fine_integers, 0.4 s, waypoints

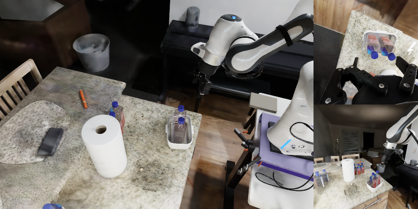R 445 0 277, 21 9 -97, -36 93 1, 88. Camera 430 726 958, 18 -65 -74, -96 -27 1
44470,-9,27728,-5255,28692,742,8760

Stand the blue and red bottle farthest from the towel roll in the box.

43561,-432,27439,-5411,28862,606,8728
